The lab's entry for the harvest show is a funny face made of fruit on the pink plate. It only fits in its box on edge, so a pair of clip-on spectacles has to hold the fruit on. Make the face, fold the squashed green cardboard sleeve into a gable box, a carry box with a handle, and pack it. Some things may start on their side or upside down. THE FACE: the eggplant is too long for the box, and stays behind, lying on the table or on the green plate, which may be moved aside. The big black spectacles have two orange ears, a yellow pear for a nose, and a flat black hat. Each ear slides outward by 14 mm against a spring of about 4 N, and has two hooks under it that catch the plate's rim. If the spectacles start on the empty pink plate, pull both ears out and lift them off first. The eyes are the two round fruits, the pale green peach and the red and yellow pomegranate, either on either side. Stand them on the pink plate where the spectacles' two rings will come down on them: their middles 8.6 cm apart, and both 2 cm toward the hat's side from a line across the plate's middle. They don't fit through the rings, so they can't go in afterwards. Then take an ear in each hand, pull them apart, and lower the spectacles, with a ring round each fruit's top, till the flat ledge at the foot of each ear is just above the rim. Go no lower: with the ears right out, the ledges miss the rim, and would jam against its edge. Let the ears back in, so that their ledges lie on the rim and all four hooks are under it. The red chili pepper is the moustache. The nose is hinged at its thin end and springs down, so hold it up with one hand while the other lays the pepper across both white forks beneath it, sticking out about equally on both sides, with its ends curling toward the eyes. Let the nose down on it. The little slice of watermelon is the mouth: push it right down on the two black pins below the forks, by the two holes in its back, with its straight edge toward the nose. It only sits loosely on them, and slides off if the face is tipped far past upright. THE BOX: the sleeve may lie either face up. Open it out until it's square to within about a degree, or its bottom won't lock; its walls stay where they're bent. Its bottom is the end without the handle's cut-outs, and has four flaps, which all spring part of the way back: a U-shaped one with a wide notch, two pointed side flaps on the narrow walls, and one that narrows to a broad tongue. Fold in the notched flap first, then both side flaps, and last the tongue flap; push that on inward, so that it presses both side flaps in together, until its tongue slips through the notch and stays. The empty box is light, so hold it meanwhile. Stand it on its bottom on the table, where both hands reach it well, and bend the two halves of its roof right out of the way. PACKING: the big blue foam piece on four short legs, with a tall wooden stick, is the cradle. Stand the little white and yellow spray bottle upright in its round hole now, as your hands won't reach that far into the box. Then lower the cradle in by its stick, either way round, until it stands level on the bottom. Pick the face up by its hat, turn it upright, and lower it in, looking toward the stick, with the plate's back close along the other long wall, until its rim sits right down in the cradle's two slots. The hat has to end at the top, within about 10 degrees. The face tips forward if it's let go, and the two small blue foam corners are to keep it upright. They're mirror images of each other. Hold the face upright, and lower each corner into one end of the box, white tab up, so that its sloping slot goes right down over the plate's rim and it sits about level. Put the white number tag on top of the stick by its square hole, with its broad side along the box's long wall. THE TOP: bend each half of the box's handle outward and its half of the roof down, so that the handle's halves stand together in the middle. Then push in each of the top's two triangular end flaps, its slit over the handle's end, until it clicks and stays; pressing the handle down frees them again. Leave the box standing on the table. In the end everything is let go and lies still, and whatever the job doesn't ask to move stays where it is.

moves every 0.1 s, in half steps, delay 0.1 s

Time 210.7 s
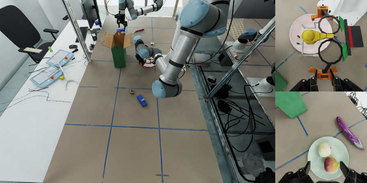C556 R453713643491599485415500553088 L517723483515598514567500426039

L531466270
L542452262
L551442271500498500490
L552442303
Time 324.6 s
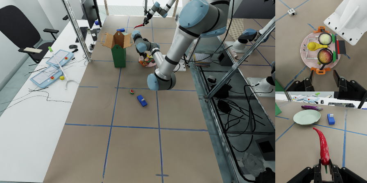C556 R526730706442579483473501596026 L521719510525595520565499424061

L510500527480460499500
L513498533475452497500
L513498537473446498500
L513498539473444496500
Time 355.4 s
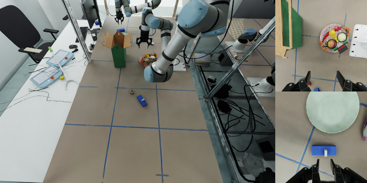C556 R441724700498600505406500467037 L519681496495600492600505506079

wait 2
L497502496500502502500
L488514489500508502500
L477534477498518502500
L462558459498530502500
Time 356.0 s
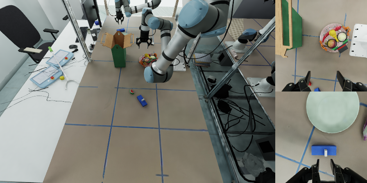C556 R441724700498600505406500467037 L519681495495600493600505505079

L447584437496542503500
L433606412495552505500
L424624387493562505500
L418634362493570505500
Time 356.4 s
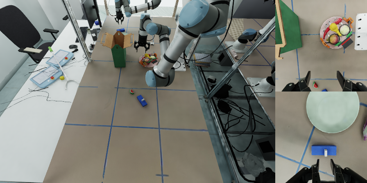C556 R441724700498600505406500467037 L513690488493599492599506489079

L419642337491576505500
L422642315489580506500
L430638296487584506500
L440630282485584506500
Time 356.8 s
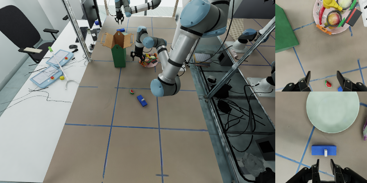C556 R441724700498600505406500467037 L502709467488599492589507455079

L456596328488564504500
L466584325486562504500
L474574324486560504500
L481570315486560504500
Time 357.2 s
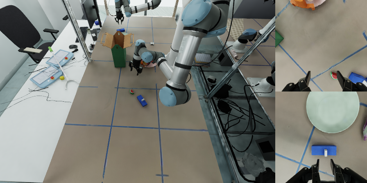C556 R441724700498600505406500467037 L498720448484598491574506433079

L487564314486560504500
L494552327486554502500
L498540353488544502500
L501528391490532501500
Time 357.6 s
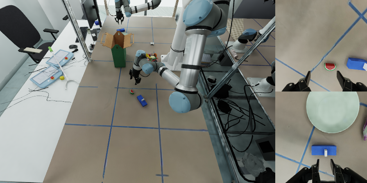C556 R441724700498600505406500467037 L496728424480597490553502416079

L500518427494520501500
L500510458496512501500
L499506478498506500500
L498504488
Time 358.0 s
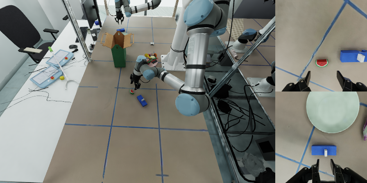C556 R441724700498600505406500467037 L496730416479597489546500411079

L499502494
L499502496
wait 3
L496514501
L494526503500498500500
L493536505500496500500
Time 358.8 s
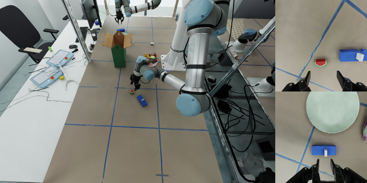C556 R441724700498600505406500467037 L496731415479597489546500411079

L493542507500494500500
L493546507500494500500
L493548507500494500500
L491548509500494500500
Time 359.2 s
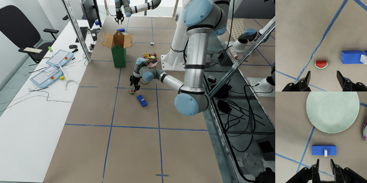C556 R441724700498600505406500467037 L495735415479597488548500412079

L491548509500494500500
L491548505
L490548503
L490548501
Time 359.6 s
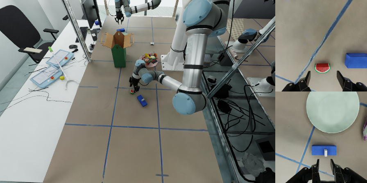C556 R441724700498600505406500467037 L494741416479597488550500413079

L492548499
L494538499
L494530499
L496522501
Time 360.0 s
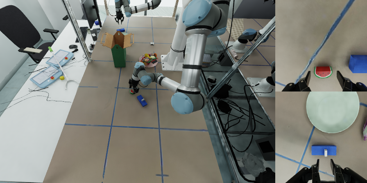C556 R441724700498600505406500467037 L493746415479597488550500413079

L498514502500500500460
L498510502500500500460
L500506502500500500460
L500504502
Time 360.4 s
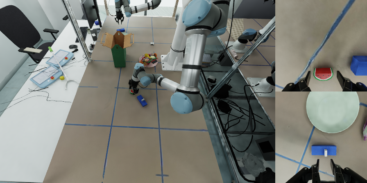C556 R441724700498600505406500467037 L492748415479597488550500413073

L501502504500500500460
L501502504500500500460
L501502504500500500460
L501502504500500500460
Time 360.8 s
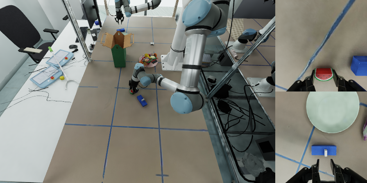C556 R441724700498600505406500467037 L492748415479597488550500413056

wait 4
L502466502
L502432502
L502396502
L500374502
L500396502
